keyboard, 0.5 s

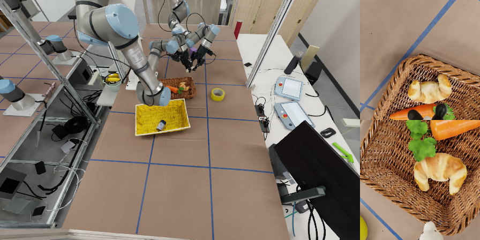R 70 813 1092, 30 95 -6, -61 24 76, 36. L 107 799 1113, -49 81 -32, 55 0 -84, 65. Camera 999, 0 82 57, 100 0 0

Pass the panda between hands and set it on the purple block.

R> x36 L> x39
